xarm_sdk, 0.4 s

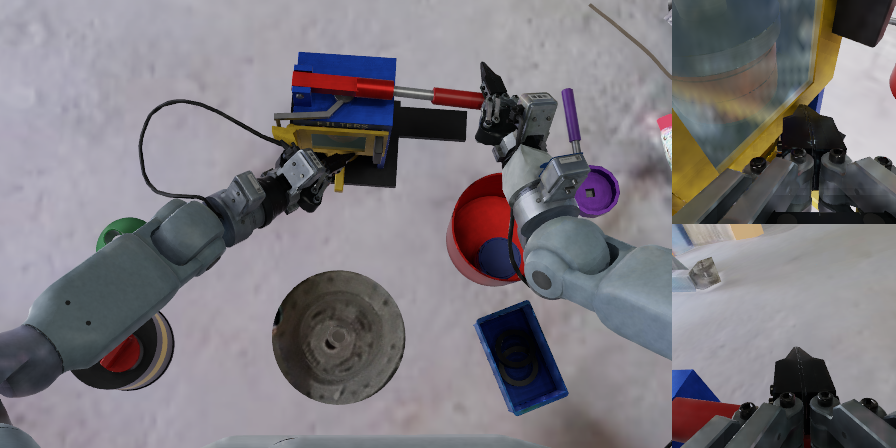R 549 -175 267, 92 24 -30, 17 -95 -25, 0. L 468 3 121, 50 -74 -46, -83 -56 0, 0. Camera 127 26 1329, 19 0 -98, 0 -100 0
right.set_servo_cartesian([549.2, -175.1, 267.3, -140.4, -67.3, -27.2])
right.set_gripper_position(0)
left.set_servo_cartesian([468.1, 2.7, 120.7, 179.7, -62.8, -55.4])
left.set_gripper_position(0)

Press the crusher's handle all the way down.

right.set_servo_cartesian([539.3, -161.8, 353.2, -199.7, -62.8, 28.0])
left.set_servo_cartesian([474.2, 3.8, 123.7, 180.1, -63.1, -55.2])
